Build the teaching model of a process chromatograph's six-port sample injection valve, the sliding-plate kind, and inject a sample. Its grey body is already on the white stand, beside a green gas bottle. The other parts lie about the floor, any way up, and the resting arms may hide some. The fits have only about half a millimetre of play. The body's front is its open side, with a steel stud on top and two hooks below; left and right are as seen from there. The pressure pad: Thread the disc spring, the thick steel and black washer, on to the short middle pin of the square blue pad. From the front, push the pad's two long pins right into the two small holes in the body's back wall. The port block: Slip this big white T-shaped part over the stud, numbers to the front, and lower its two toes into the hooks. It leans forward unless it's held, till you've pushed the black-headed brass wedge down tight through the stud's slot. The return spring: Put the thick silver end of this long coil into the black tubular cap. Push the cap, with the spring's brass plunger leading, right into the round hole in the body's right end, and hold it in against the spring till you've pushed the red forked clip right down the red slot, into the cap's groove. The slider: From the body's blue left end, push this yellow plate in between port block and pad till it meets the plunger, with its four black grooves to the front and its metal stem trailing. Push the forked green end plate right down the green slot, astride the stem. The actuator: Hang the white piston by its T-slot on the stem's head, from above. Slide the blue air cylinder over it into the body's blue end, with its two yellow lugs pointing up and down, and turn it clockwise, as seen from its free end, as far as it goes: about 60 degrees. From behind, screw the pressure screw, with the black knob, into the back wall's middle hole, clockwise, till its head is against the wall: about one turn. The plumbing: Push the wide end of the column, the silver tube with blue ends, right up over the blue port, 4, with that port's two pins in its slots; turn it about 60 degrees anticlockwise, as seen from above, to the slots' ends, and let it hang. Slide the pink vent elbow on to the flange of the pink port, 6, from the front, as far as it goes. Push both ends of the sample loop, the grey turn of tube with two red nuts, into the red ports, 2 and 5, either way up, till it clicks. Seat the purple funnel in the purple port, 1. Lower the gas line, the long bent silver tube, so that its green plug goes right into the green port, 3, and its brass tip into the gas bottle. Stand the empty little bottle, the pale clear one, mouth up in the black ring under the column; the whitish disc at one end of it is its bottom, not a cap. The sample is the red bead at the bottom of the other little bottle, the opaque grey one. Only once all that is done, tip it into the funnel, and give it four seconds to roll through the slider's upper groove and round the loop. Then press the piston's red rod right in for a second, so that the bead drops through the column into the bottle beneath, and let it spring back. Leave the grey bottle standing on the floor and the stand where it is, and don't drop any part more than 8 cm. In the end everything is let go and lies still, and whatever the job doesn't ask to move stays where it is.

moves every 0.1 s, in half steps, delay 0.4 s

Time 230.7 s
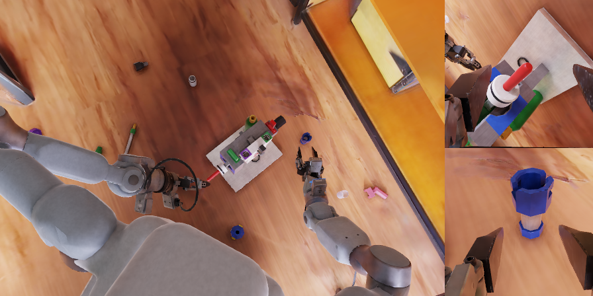C578 R573848325500550587600499500048e590732219 L479799285559581505420557519066e365683300

R505504493 L504522477471480502500
R503504494 L505520479471480502500
R503504494 L504522482472480504500
R503504494 L506522478470480503500
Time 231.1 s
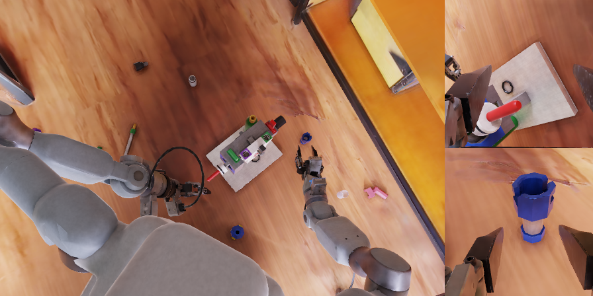C578 R573847326500549587600500500048e590733217 L480803277557582494418557492066e367686302

R504504495e499506482 L506522478470480503500
R504502495e498508480 L511528478472478504500
R504502495 L516530475471478502500
L524540469472480504500
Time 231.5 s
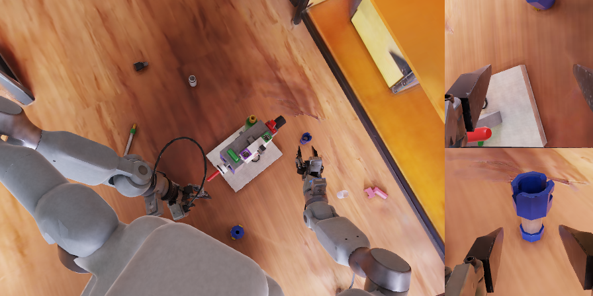C578 R573848326500549587600500500048e590733217 L480807271557581484420550467066e369690304

L531550469475482504500
L528536476483488502500e523550501
L527540483485488501500e520550496
L535550481481484503500
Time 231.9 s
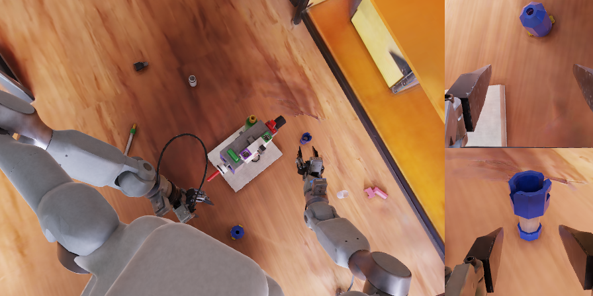C578 R574848326501549587600499500048e590734215 L483813264558577475426537444066e373696306

Re497506486 L535552481482486505500
Re499506485 L534550486482486505500
L534548491482486505500
L529544495486486503500
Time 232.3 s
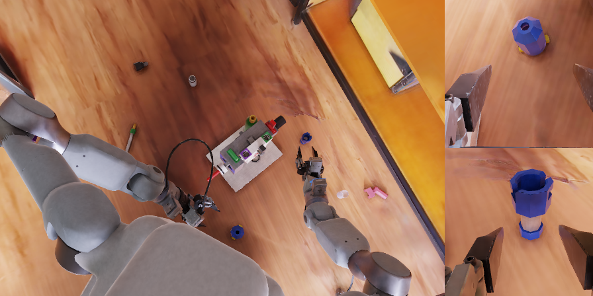C578 R573848326500549587600500500048e589734214 L489821258560574470432526431066e380706308

L518528499492492502500
L513524500492492502500
L518522499490492503500
L515522499492494502500
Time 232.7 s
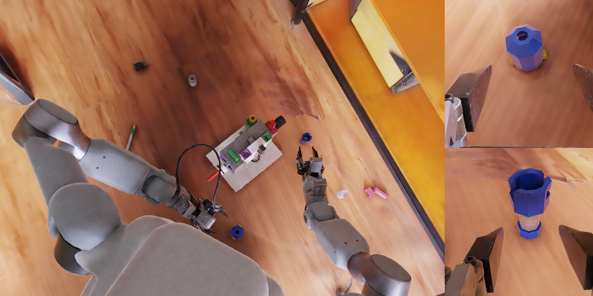C578 R574848325501549587600499499048e589735213 L496831253560572465439513421066e387717308

L513516502494494501500e505518488
Re498506488 L510514501496494502500e502516487
Re498506488 L512512500496496502500
L512510500496496500500
